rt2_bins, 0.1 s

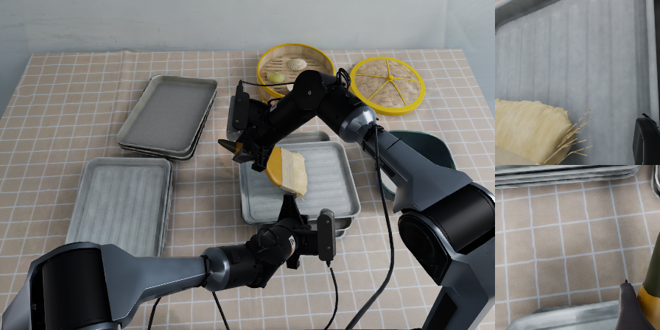R 358 6 160, 3 57 -82, 100 -9 -2, 29. L 244 -125 65, 55 -46 -69, -80 -5 -60, 6. Camera -3 -2 727, 50 -1 -86, -2 -100 0

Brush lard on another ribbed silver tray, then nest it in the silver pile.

0 131 113 128 128 128 126 255 128 128 128 128 128 128 255
